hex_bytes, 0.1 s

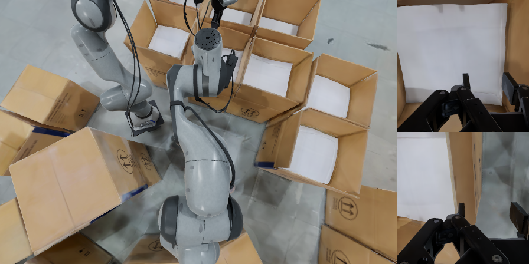R 43 654 389, 6 97 23, -34 23 -91, 58. L 93 640 680, 0 100 0, 33 0 94, 44. Camera 1204, 0 98 19, 100 0 0

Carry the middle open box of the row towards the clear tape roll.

80177D8538077F77D559B7C88B18327F88007E5904
